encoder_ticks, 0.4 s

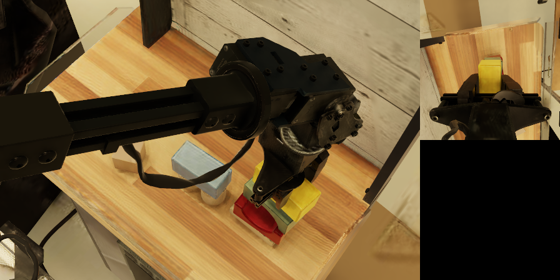R joints -21 8 20 1 64 -104, 284 -106 109, -3 1 -100, -99 14 3, 29. Camera 66 -189 615, 36 30 -89, 64 -77 0
1810,2138,2271,2064,2781,865,29

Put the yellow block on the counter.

1811,2118,2279,2066,2765,865,18
